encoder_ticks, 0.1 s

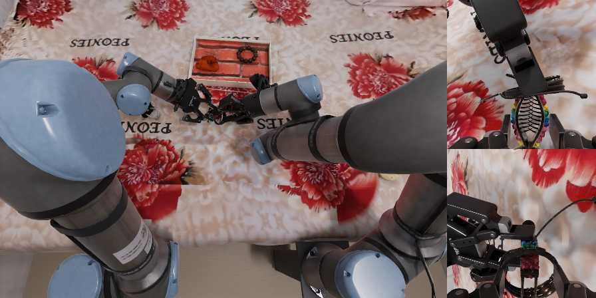R joints -61 -118 -127 13 130 52, 481 7 73, 10 79 -60, -10 -59 -80, 53. L joints -83 -113 -115 -60 43 137, 503 36 51, -12 -76 -64, -87 39 -31, 43. Camera 72 5 737, 39 -1 -92, -1 -100 1
1352,701,605,2201,3531,2638,53,1104,767,735,1367,2533,3607,43

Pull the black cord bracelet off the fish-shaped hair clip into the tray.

1350,708,601,2197,3538,2636,13,1103,750,761,1337,2531,3720,3
